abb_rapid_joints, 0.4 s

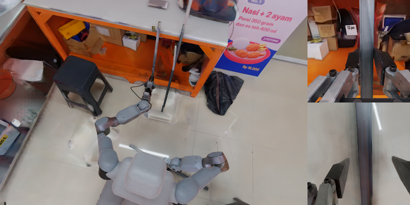R joints 5 53 -112 107 64 -33 19, 191 -167 60, 1 7 -100, 99 -15 0, 61. L joints 13 -56 36 -72 -59 -9 -41, 803 224 464, 99 11 -3, 11 -99 0, 18. Camera 5 -3 1787, 39 9 -91, 33 -94 5
T_ROB_R: MoveAbsJ [5.2,53.4,-112.2,106.7,64.1,-33.5,19.3], vmax, fine, tool0;
T_ROB_R: g_MoveTo 60.5;
T_ROB_L: MoveAbsJ [12.5,-56.3,36.4,-72.2,-59.0,-9.3,-41.1], vmax, fine, tool0;
T_ROB_L: g_MoveTo 17.9;

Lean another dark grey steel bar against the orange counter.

T_ROB_R: g_MoveTo 60.3;
T_ROB_L: MoveAbsJ [12.6,-56.5,36.2,-71.7,-59.4,-9.1,-40.9], vmax, fine, tool0;
T_ROB_L: g_MoveTo 45.7;
